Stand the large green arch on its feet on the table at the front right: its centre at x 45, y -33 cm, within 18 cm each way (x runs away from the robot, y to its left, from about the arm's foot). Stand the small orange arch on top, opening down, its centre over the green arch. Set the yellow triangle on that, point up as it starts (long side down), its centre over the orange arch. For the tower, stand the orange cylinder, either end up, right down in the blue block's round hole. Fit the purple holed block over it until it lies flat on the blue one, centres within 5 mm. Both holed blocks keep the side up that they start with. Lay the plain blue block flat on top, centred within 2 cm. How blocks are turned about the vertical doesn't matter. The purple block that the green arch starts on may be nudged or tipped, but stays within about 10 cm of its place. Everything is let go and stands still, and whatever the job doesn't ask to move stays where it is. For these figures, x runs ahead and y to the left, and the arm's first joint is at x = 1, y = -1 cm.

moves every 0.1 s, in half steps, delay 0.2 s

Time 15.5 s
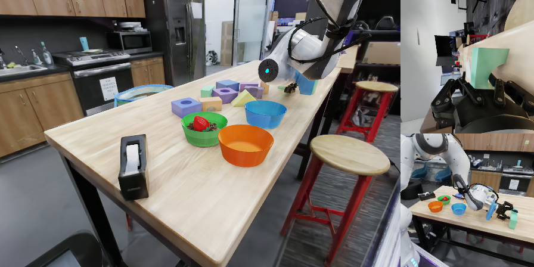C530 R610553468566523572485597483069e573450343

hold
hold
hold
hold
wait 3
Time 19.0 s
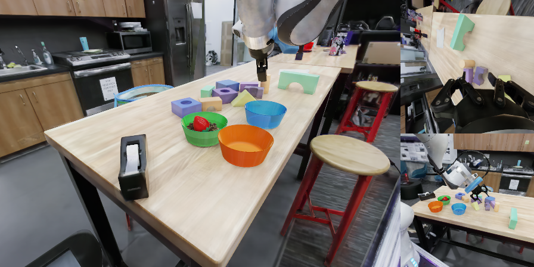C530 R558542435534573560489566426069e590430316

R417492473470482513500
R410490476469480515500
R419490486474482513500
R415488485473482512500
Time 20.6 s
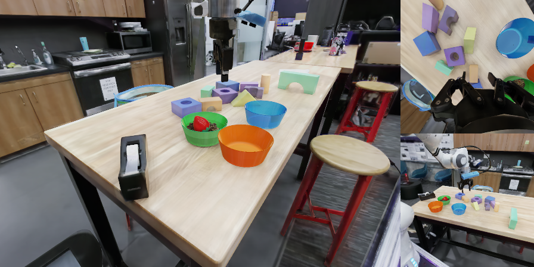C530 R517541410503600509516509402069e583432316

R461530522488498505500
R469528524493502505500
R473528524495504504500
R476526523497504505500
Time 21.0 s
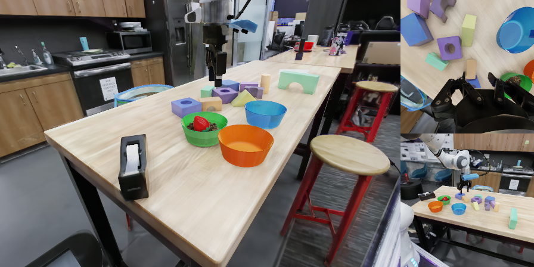C530 R512546408502600502521501402069e579434320

R475524525499504506500
R474524527499504506500
R473524529501504507500
R473526529501504507500
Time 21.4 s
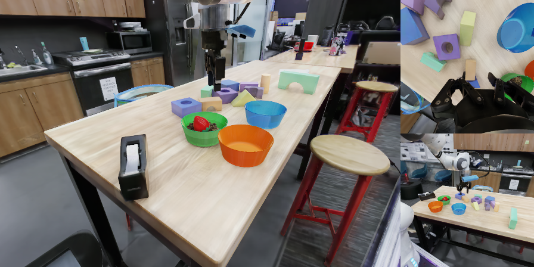C530 R512549407503600500522499402069e578435321

R475520530501504507500
R477516530501504507500
R477510530501504507500
R477508530501504507500
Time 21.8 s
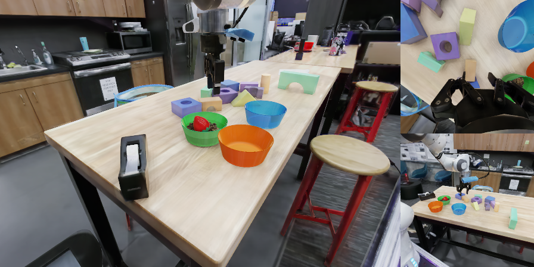C530 R511551407503600499522499402069e577436322

R477506530502506508500
R477506530502506508500
R481508526502504505500
R487508520
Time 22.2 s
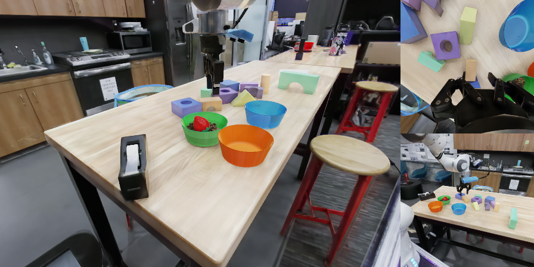C530 R510551408502600500521499402069e576436322

R492506511
R495502504
hold
R500496496
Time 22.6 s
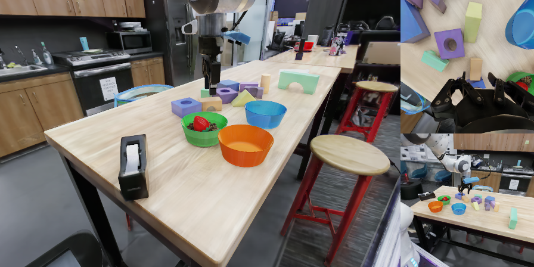C530 R508553411500600500520500402069e575438324

R502496496
R503496495
R505496496
R505496496
R505496496
R505496496
R505496496
R502510496
R502524496
R502536496
R501542498
R498544499
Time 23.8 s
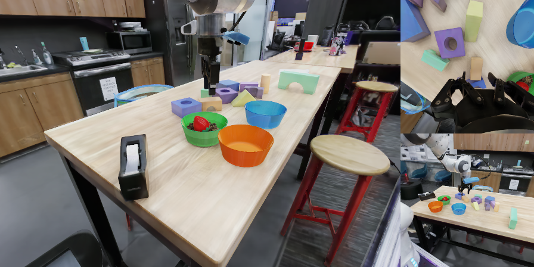C530 R508553411500600500520500402069e574438325

R497536501
R497532501
R497530501
R497530501
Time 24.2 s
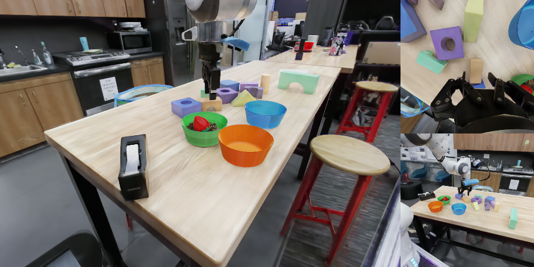C530 R509557410501600500520500402069e574439325

R498532499
R498530499
R498526499
R497520501
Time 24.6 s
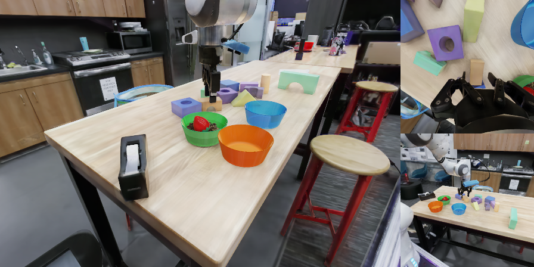C530 R509559410501600500520500402069e573439326

R497516501
R496514500
R497514501
R497514501
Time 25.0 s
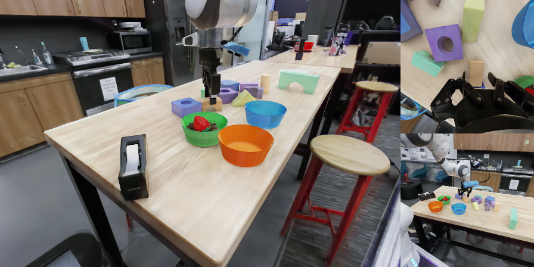C530 R509560410501600500520500402069e573440326

R499510502
R499506502
hold
hold
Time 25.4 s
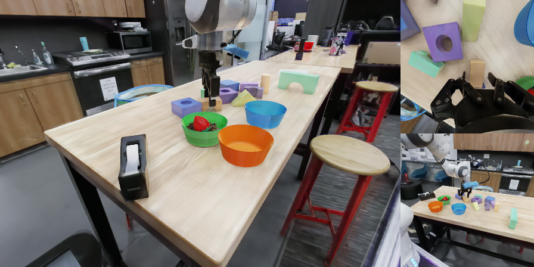C530 R508562410500600500520500402069e572440327

hold
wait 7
R499496502499500502460
R500496500499500502460
R500496500500500500460
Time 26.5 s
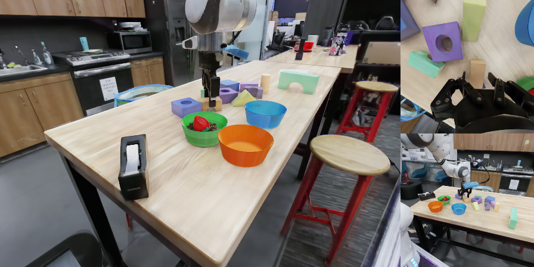C530 R508563410500600500520500402067e572440327

R501498498500500500460
R501498498500500500460
R501498498500500500462
R505478496500500500465
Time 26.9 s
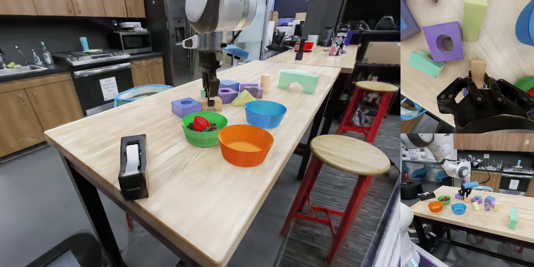C530 R508562410500600500520500402037e572440327

R507460492500500500465
R507442492498500499465
R509430491
R515418494
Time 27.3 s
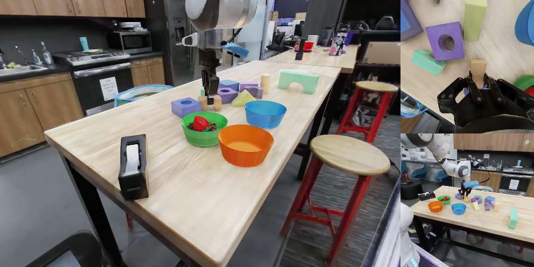C530 R508560411499600501520501402036e573439326

R519412499
R552414517498510495490
R585418537498520495490
R604444548499526493490
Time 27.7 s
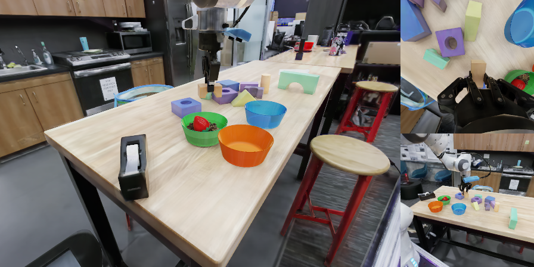C530 R508548410497600500519500402036e577436323

R609466550499528493490
R602486547499528493490
R572498528499522493490
R569502524499522493490
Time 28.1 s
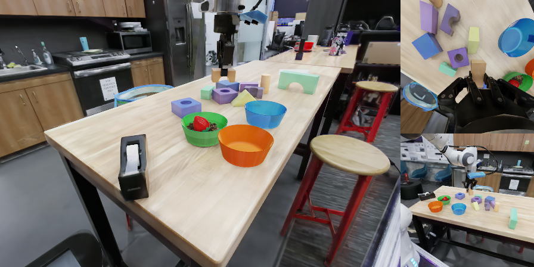C530 R521538418497600500509501400036e583434322

R573500524498524495490
R586500531498526495490
R572500523498522495490
R573498524497522494490
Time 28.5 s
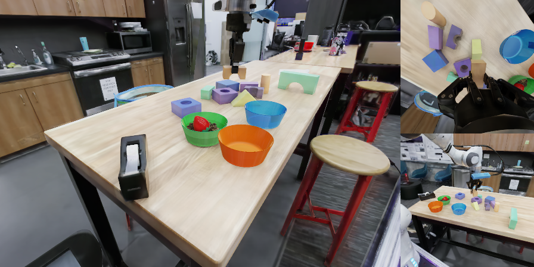C530 R531538424498600501500501400036e585433323

R575498525496524495490
R583496532496528495490
R564496524497522496490
R564494528497524496490
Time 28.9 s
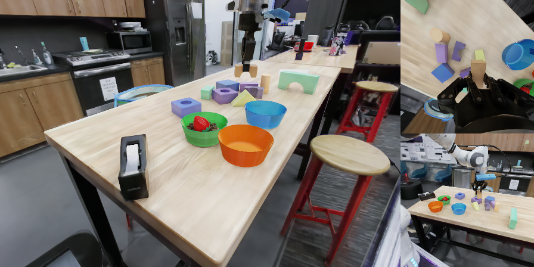C530 R542538429498600501490501400036e587433324

R565494531496524498490
R575494538496528498490
R561496531496522498490
R563500534495524497490
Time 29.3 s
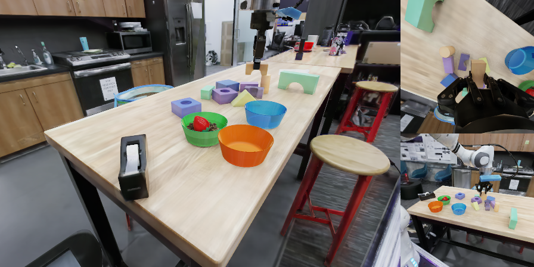C530 R552537434499600502481501402036e588433325

R565502540495524497490
R573502546495528497490
R558506541496522495490
R561506542496524495490
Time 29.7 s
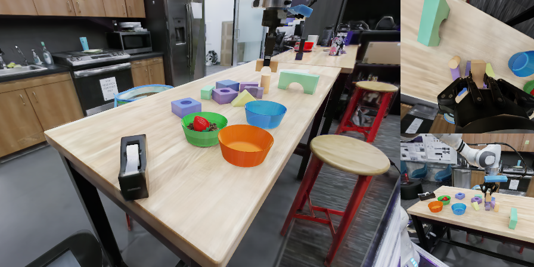C530 R563535439498600502471501404036e590434326

R563504543496524495490
R573504549495528497490
R558504541495522497490
R563504543495524497490
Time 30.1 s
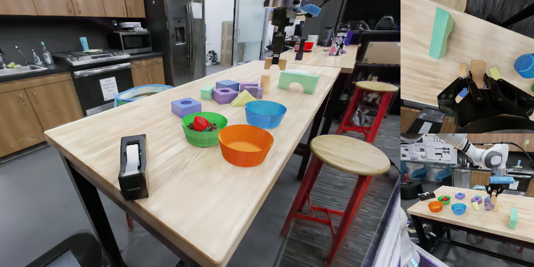C530 R572534444499600502462501407036e591435329

R564504546496524495490
R574504552496528495490
R558504541496522495490
R563504543495524497490
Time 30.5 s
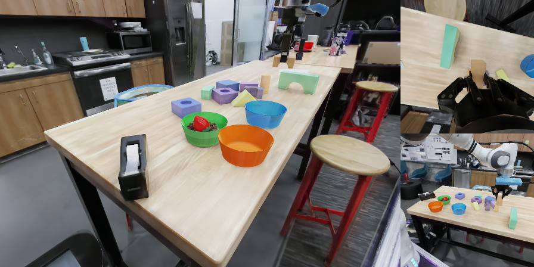C530 R583534450498600502453501412036e592437333

R565504547495524497490
R576502553496528495490
R558504543496522495490
R558514543496522495490
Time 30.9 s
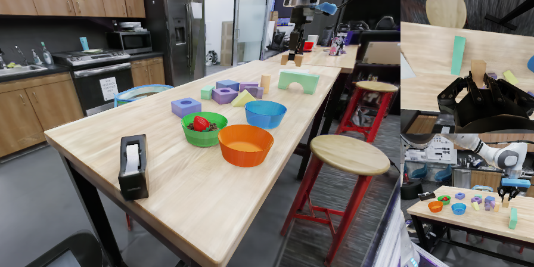C530 R593533455498600501445500417036e593439337

R550522541496522495490
R551526539496522495490
R548526537495520497490
R535520528495516497490
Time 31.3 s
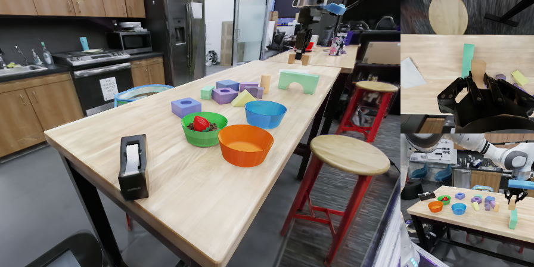C530 R602534461498600502438500422036e594442342

R519524519495510497490
R507528513496508495490
R500530509496506495490
R500530509497506496490
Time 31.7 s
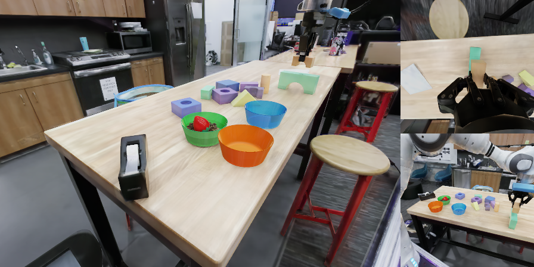C530 R607536464498600501434500425036e595445346

R500528509497506496490
R499528511499506497490
R500528512500506496490
R500528512500506496490
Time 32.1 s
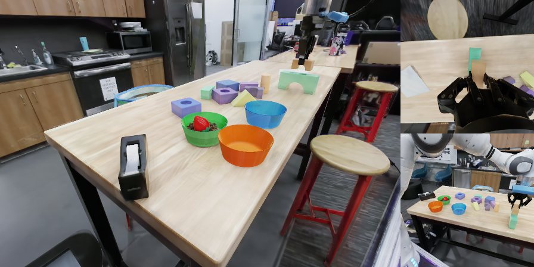C530 R607539463498600500434499425036e595446347

R500522512500506496490
R500518512502506496490
R499512511502504496490
R500510509
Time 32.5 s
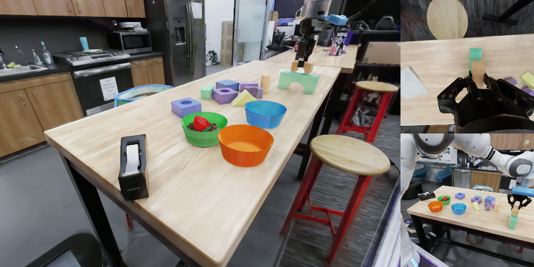C530 R607542463499600499433498425036e595447348

R500510509
R500510509
R499510506
R499508506
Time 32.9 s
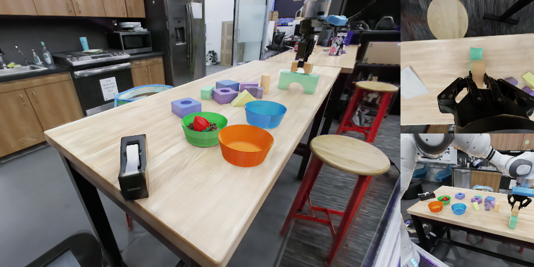C530 R607542464499600500433499426036e595447348

R498504504
hold
R504498502
R506496501
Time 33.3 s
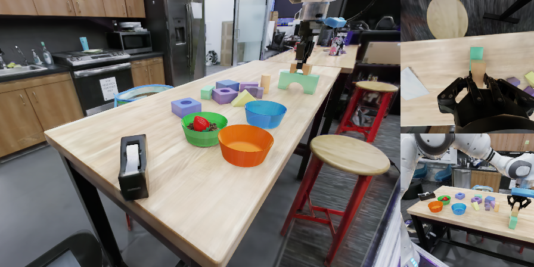C530 R606544464499600500432499427036e594448349

R506498501
hold
hold
hold
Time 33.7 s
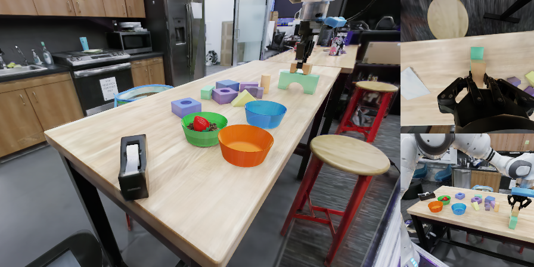C530 R607543465500600500432500427036e594448349

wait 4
R501498498500500500532
R501498498500500500532
R499498497500500500532
R499498497500500500525
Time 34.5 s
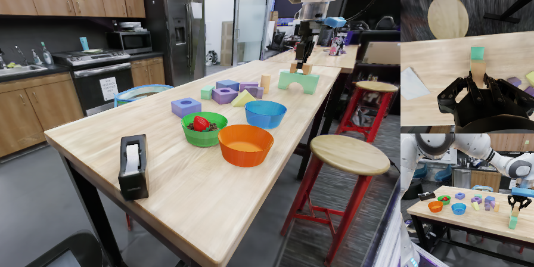C530 R607543465500600500432500427039e594448349

R499498497500500500516
R499498497500500500508
hold
hold
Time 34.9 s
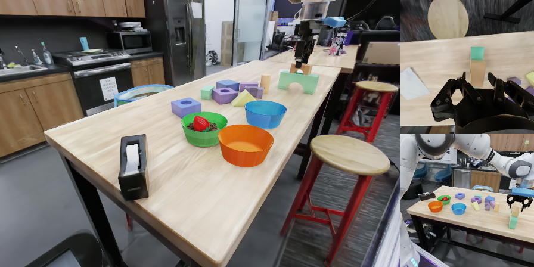C530 R607543465500600500432500427068e594448349

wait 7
R499472497
R499444497
R479414484497496501500
R459396471497492501500
R437424457497482501500
